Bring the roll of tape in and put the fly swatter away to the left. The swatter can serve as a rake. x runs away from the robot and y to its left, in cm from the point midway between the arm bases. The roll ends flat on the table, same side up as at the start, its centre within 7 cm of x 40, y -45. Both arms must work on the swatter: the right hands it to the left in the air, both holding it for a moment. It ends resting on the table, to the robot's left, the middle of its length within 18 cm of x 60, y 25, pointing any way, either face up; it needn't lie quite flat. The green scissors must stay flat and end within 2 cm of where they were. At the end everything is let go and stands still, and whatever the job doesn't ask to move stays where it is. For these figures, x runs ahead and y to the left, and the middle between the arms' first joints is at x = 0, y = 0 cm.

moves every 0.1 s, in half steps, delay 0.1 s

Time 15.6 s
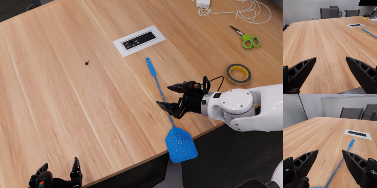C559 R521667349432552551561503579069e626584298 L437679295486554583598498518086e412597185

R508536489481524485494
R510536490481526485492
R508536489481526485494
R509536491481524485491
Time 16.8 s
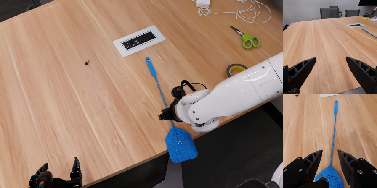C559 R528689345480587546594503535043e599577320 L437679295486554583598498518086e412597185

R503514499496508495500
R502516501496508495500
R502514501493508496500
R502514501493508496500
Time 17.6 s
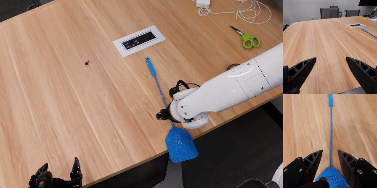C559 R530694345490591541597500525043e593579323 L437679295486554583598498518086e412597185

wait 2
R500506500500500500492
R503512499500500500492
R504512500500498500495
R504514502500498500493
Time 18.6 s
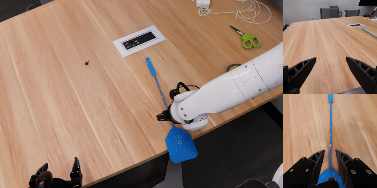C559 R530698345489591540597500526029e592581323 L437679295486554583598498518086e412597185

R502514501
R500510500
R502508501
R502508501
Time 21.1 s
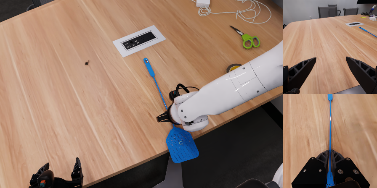C559 R530699345487591540595501530005e592581323 L438679296489556582599500513086e412597185

R488444501500466500497 L530472529492530507492
R487454502502464501497 L532468533492534507491
R490466502502462501497 L529470531492534507495
R491474500500462500497 L527470535494532508493
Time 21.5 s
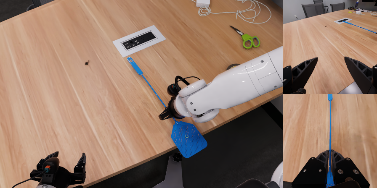C559 R527689345476591535583500556005e599574320 L446674302508562578599504487075e412596187

R490476502500462500497 L527472535492532507495
R490478502502462501497 L531474535492532507493
R493480505502464501497 L529476536492532507495
R493482505500464500497 L533480536492534507493
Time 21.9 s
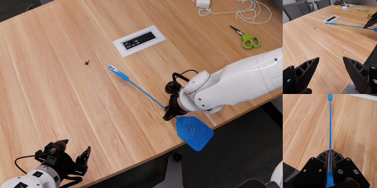C559 R525685344468591528567501575005e603571317 L452670307521568571594507466068e410598192

R492482507500462500497 L529482538492532507495
R490484506502462501497 L532486538492532507493
R492484507502464501497 L534488539492532507495
R491484504503462499497 L535490537492532507494
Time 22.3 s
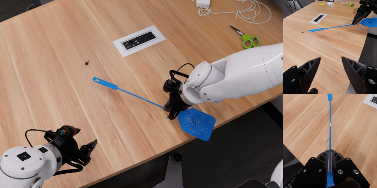C559 R523682344460590516540502592005e603568316 L460667314534574557581508442058e409601205

R492484507503462499497 L536496535492534507500
R491486504501462498497 L537500538490534506494
R490486506502462501497 L537504538489532508500
R489484508502462501497 L537504538489532508494
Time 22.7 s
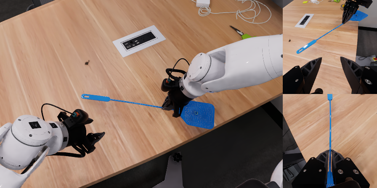C559 R521680344458590506516501599005e601565316 L467666320542579544566507425052e409602218

R492484507503464499497 L537506536490532506500
R494488508503478499497 L521504525495518504500
R493490505502480501497 L518506521495516504500
R492492502502476501497 L519506519493520505500
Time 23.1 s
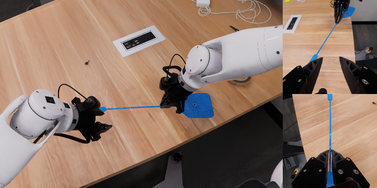C559 R520678344457590497495501600005e597562317 L473667325546583531551504414047e412601233

R493492505502478501497 L523502524495520504500
R495494504500486500497 L512502516496512503500
R495494504500490500497 L510504512496510503493
R495494502502488501497 L510502512496510503493
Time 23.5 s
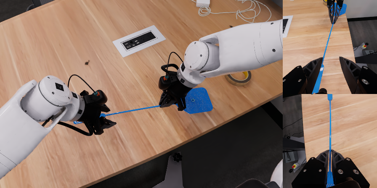C559 R519677344458590491482501598005e595561318 L477667329548585523540502409046e416599242

R495494502502488501497 L512502511496508503500
R495494502500490500497 L508502511499508502500
R494496503501490498497 L506502510499508502500
R494496503502490501497 L506502510498506504500
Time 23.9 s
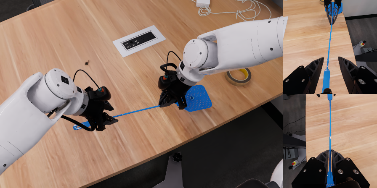C559 R519676344459590488474501597005e593561318 L479668331548586518535501406041e418598247

R495494502502490501497 L509502509496508503500
R496496503 L506502506
R496496503
R496496503
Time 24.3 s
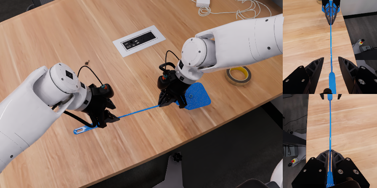C559 R518676344460591487470501595005e592560319 L480668332548587515531499405041e420598250

R497498501
R497498501
R497498501
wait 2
L507512499501498498490
L513522500501498498490
L517526498501498498494
L512514499
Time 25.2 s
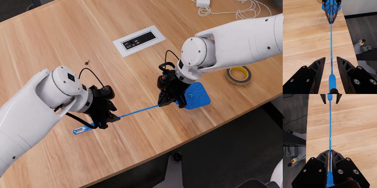C559 R518675344460590487470500595005e592560319 L481671332548586516532500405032e420599250

L510512498498500499489
L511512501498500499489
L509514500500500500494
L507512499
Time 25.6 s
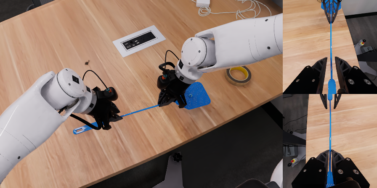C559 R518675344459590487470500595005e592560319 L483673333548586516532500405021e421600251

L507512499
L509512500
L509512500
L504508500498498499480
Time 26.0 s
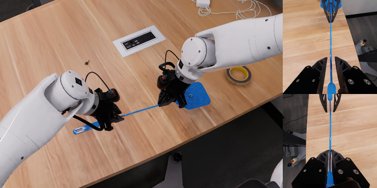C559 R518675344459590487470500595005e592560319 L484675333548586516532500405021e422601252

L501504498498498499480
L500502500500500500491
hold
hold
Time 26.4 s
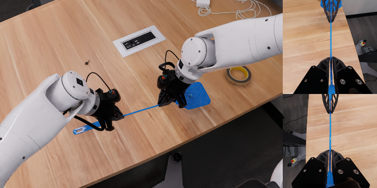C559 R518675344459590487469500595005e592560319 L485676333548586516532500405005e422602252

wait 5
R500500500500500500517
R500500500500500500517
R500500500500500500513
hold
hold
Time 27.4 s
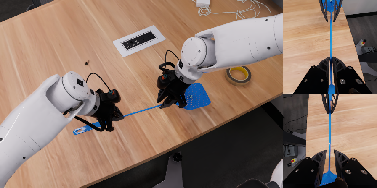C559 R518675344459590487469500595020e592560318 L485676333548586516532500405005e422602252

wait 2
R507482504500500500509
R515466506500500500509
R533464515500510500512 L483500498500494500496
R548472521500518500508 L467504494500490500496
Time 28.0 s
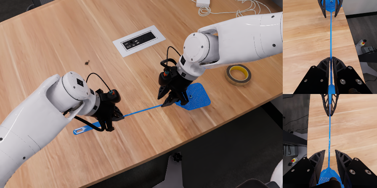C559 R520671345459590487470500595030e595559317 L484676333548586517532500405005e422602251

R558488527499526502507 L448508488498484499496
R562500529499530502500 L439510483498480499496
R564508530499532502500 L433510485500478500496
R561510530502534501500 L433510485500480500496
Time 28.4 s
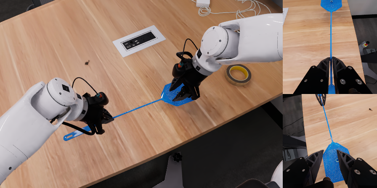C559 R531668351457590495487500599038e605559312 L474677331545586522543500410005e418602245

R561512530502534501500 L434510483498480499496
R558514527499532502500 L433510485498478499496
R559516529499534502500 L434512483498480499496
R563516531501534503500 L434510483499480502496
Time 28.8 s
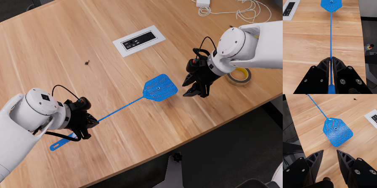C559 R542670357456590506510499599038e614563306 L460679329542586528555500417005e414602236

R563516531501534503505 L433510485500480500496
R563516531499534502505 L434510483498480499496
R560518532499534502500 L432512484498478499496
R562518533500534500500 L431510486500478500496
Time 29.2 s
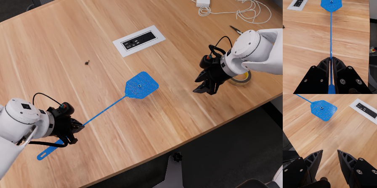C559 R554673363457589516533499594042e621567301 L447681326538586533566500425005e411602229

R564520530500534500500 L432512484500480500496
R563518531502534501500 L432512484500480500496
R562520529499534502500 L432514484498480499496
R562520529499534502500 L432516484498480499496
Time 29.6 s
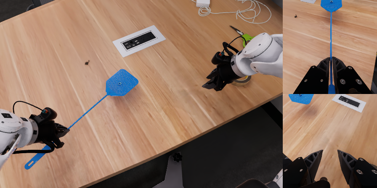C559 R565676370461588527554498584042e624570298 L434683323533586538576500435005e410602223

R564520530500532500500 L431516486499480502496
R564520530502532501500 L431516486499482502496
R563520531502532501500 L433518485500482500496
R564522530500532500500 L433522485500482500496
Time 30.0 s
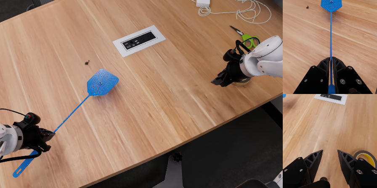C559 R577679376467587536572499570042e626572296 L421686321527587542584500445005e409602219

R562520529499532502500 L434528483498484499496
R560520528499530502500 L438528485498488499496
R541514517500518500500 L463520489498492499496
R533514515500514500500 L474524493
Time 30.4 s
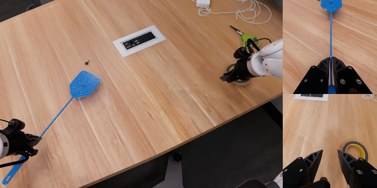C559 R588683381474587542584499554042e627576296 L408690318523587544589500454005e409603218

R534516516500516500500 L476530494
R537518515500518500500 L470534488
R525512509499512502500 L480524491
R520512506499508502500 L488518493
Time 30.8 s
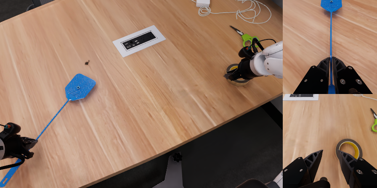C559 R594685385478587545589499545042e628580295 L404695317523586545589500454005e410605219

R520512506 L489514494
R519514503498506499500 L490514493
R516510504498506499500 L491512495
R512508504 L494512494
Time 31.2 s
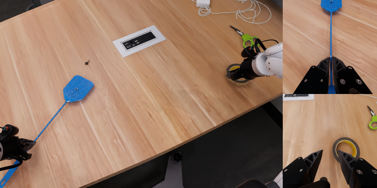C559 R597687386480587545591500542042e629583294 L401697317523586545589500454005e410606220

R513508505500504500500 L494512494
R512510502 L494512494
R514510503500504500500 L495512497
R509508500 L497508496
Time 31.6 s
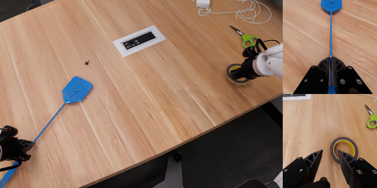C559 R599688387480587546592499540042e629585294 L400699316523586545589500454005e411606221

R505504498 L498506495
R503502499 L500504496
R505502498 L500504496
R504504497 L499504497
R504504497 L499504497
R503504499 L499502497
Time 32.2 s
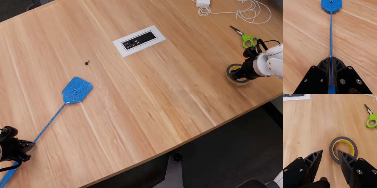C559 R600688387481586546592500539042e629586294 L400699316523587544589500454005e411607221

hold
hold
hold
hold
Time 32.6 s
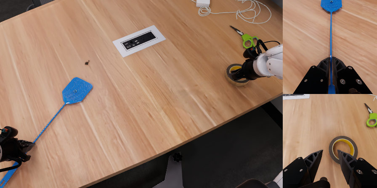C559 R600689387481587546592500539042e629587293 L400700316523587544589500454005e411607221

R500506509 L500500500500500500526
R499514515 L500500500500500500526
R492520519 L500500500500500500519
R490522522
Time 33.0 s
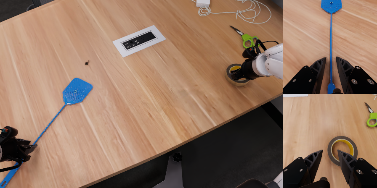C559 R600691389482587546592499539042e629594292 L400700316523587544589500454029e411606221

R492526516 L497474494500500500505
R493530510 L493450487500500500505
R495528504499502502494 L489434487502500501509
R496522503499502502494 L492440489502500501507
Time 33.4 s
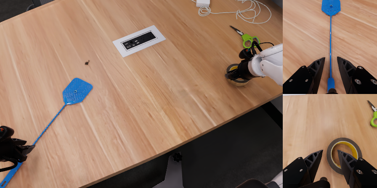C559 R599696392481587546592499539042e627604292 L399694314523587544589499454035e410604218

R497518501 L495448493
R497514501 L497458494
R497508501500498500464 L496466495
R498502499500498500464 L496474495
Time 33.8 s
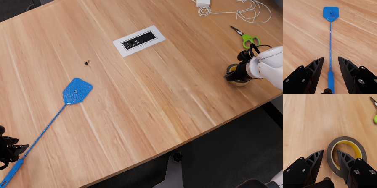C559 R599699392481587546592500538030e626608292 L398685312523587544589499454041e408600214

R498500499500500500477 L496478498
R498500499500500500485 L498480499
R498500499500500500485 L498482499
R498500499500500500485 L498484499
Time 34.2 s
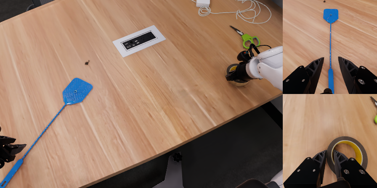C559 R599699392481587546592500538017e626608292 L398681311523587544589500454041e408598212

L498486499
L497484501
L497486501
L497492501
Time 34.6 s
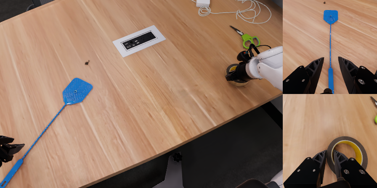C559 R599699392481587546592500539017e626608292 L397679311523587544589500454041e408597211

hold
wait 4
R491482495
R484464492
R466460484
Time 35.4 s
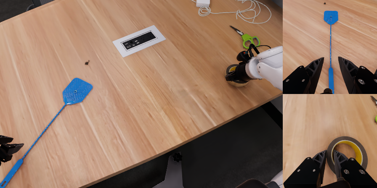C559 R597696391481587546592500538017e627605291 L397678311523587544589500454041e408597211

R451470474
R438484462
R437490464
R435494465
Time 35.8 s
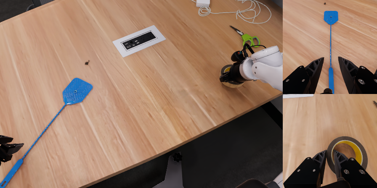C559 R588692385482587546593500538017e629600291 L397678311523587544589500454041e408597211

R435496465
R433498464
R439502465
R458502477
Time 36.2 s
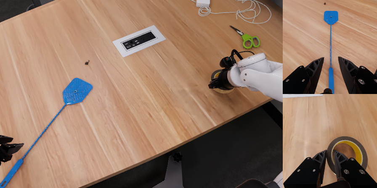C559 R576692378482587546592499538017e629602290 L397678311523587544589500454041e408597211

R467506485
R473512488
R470514484
R477510488
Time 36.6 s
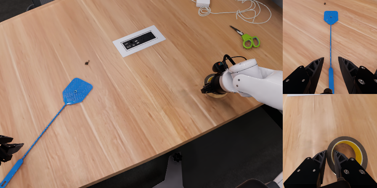C559 R569695374481587546592499538017e628607289 L397678311523587544589500454041e408597211

R481506492
R488508496
R492510498
R494512499
